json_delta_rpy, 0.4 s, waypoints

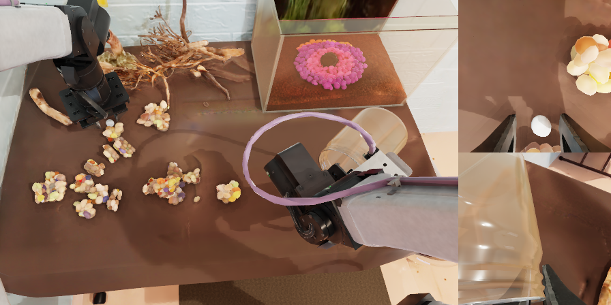R 235 -270 44, 43 -71 -55, -85 -52 0, 8. L 424 186 14, 10 5 -99, 42 -91 0, 31. Camera 52 3 554, 46 -8 -88, -9 -99 4

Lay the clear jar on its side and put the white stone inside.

{"right": {"grip": 0.00}, "left": {"position": {"x": -7.2, "y": -1.9, "z": 5.5}, "rotation": {"roll": -0.2, "pitch": 1.2, "yaw": -0.6}}}
